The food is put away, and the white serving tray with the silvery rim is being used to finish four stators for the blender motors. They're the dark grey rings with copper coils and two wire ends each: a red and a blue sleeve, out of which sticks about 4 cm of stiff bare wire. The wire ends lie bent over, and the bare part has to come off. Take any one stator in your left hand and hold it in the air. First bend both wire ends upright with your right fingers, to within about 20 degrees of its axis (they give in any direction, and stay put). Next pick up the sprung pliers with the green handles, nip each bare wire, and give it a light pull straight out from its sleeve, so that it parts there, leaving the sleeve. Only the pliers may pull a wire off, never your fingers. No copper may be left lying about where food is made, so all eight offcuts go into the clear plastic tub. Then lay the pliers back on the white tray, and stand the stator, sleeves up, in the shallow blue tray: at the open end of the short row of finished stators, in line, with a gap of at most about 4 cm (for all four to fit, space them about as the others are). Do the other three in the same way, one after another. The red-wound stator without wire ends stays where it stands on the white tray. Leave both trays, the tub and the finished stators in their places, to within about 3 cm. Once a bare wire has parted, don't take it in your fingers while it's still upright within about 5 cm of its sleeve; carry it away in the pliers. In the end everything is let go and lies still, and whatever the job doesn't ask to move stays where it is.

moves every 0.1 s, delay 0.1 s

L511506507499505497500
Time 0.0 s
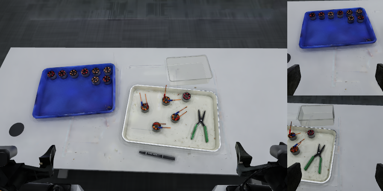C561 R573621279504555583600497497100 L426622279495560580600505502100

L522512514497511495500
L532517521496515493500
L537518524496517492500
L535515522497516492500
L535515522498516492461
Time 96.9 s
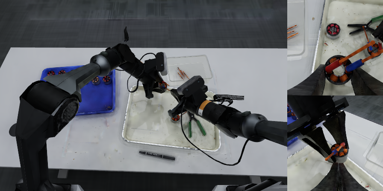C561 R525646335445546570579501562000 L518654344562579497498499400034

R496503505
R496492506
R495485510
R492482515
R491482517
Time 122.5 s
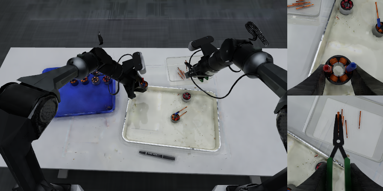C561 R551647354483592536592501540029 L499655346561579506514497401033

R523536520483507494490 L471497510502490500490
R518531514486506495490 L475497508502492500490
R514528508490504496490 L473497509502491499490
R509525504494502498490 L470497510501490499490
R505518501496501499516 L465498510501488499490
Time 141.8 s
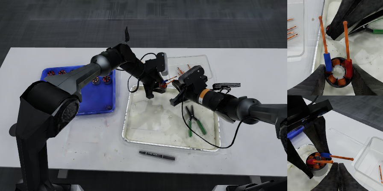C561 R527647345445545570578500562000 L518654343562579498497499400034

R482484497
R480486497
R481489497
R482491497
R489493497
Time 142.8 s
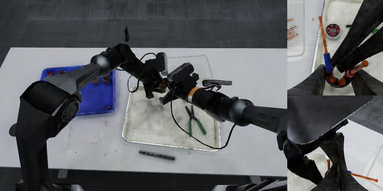C561 R519643344446546570579500561000 L518654343562579498497499400034

R522515497
R520517501
R517518509
R514517515
R509512517
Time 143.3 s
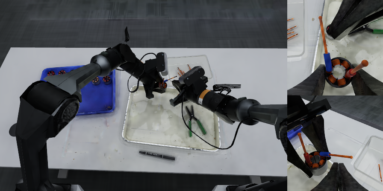C561 R528648345446545571580501561000 L518654343562579498497499400034

R505506517
R499494510
R494485503
R489480499
R485477497
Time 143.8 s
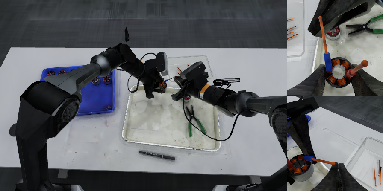C561 R530649351445545570579501561000 L518654343562579498497499400034

R480479496
R477482495
R477487495
R478490496
R486493497
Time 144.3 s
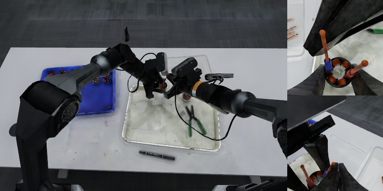C561 R522643350445546569578501562000 L518654343562579498497499400034

R493494498
R507498493501503499500
R516501487501504498500
R524508477498507496500
R527513471495509495500
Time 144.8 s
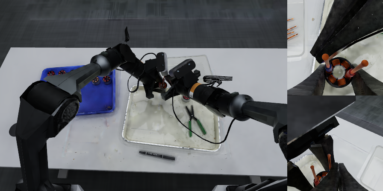C561 R521643348447546571580500560000 L518654343562579498497499400034

R528516469493511495500
R529520468490512494540
R528522466489511494540
R528524465489511494540
R519517474492507495540
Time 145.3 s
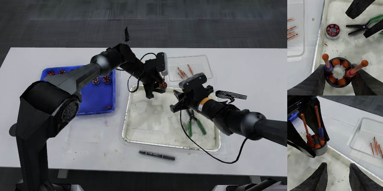C561 R533650336461557573588501547037 L518654343562579498497499400034

R519517474492507496526
R521518472491507496511
R525523466489508495500
R519518473491506496500
R517519474492505497500
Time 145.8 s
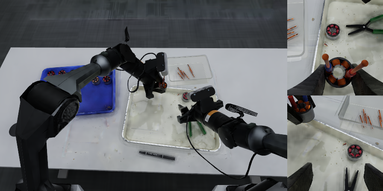C561 R542657326472566570593501536069 L518654343562579498497499400034

R515520476492505497500
R515521475492505497500
R513518478493505497500
R510514482495504498500
R507512486496503498500
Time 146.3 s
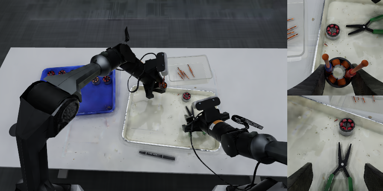C561 R547663319479573565596501529069 L518654343562579498497499400034

R505512489496502498500
R504512491496501498500
R504513492496501498500
R504513491496501498500
R504512491497501498500
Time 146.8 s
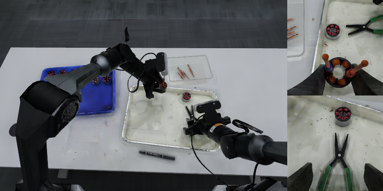C561 R549667316483576563597501525069 L518654343562579498497499400034

R504512491497502498500
R503510492497501498500
R502507493497500498500
R502505494
R501504494
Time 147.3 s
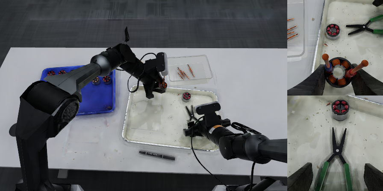C561 R550669315486577562597500523069 L518654343562579498497499400034

R501504494
R501504494
R501504494
R501504495
R500503496
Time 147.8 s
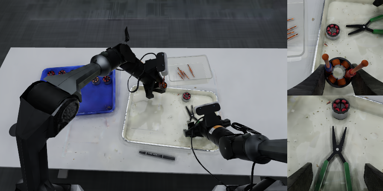C561 R550670315486578561597499523069 L518654343562579498497499400034

R500502498
hold
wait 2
R500506501500501501500
R499512503
R498516505
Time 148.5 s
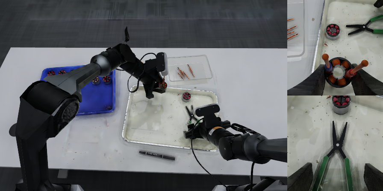C561 R551672313486579559597499523069 L518654343562579498497499400034

R497515508503501501500
R497513508504501501500
R497511507504501502500
R497505505503500502500
R497500504503499502500
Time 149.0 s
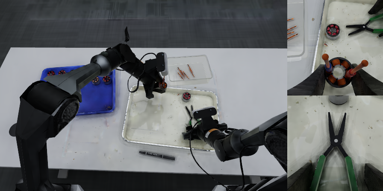C561 R551679314488579560598499521069 L518654343562579498497499400034

R498500501501499501475
R499500500500499500474
R499500500500500500485
hold
hold
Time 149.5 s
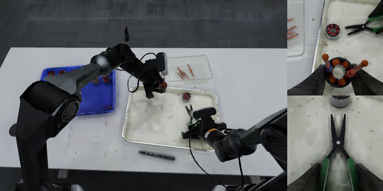C561 R550679315487578561598499522047 L518654343562579498497499400034

hold
R499488503499498499507
R498476505498495497500
R496464512497489493500
R496457520497485491500
R496458522496481492500
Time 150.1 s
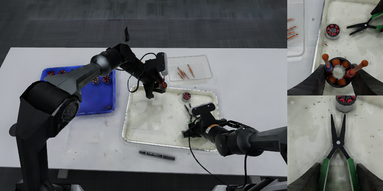C561 R549673316486581556595496529047 L518654343562579498497499400034

R495460521495478494500
R496462520496477498500
R494462520498474500500
R491463521500474505500
R491463520502475506500
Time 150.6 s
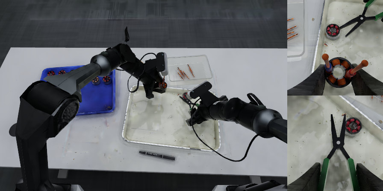C561 R548660324476587543582495557047 L518654343562579498497499400034

R491465519504476508500
R491468518504477509500
R489470518505477511500
R488469517506478512500
R485470517507481513500
